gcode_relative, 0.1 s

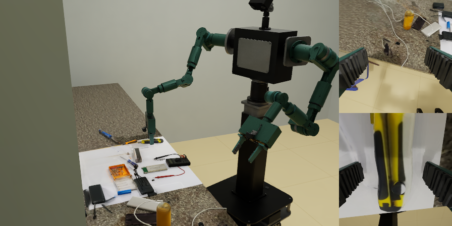R 564 -336 21, -1 1 -100, -42 -91 -1, 80. L 617 459 266, 73 -1 -68, 0 -100 1, 80. Base. Camera 1562 1259 886, -55 -76 -34, -81 58 0

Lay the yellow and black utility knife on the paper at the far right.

T1 G91 G1 X-0.2 Y-0.5 Z-0.2 A0.0 B0.0 C0.0 S39.3
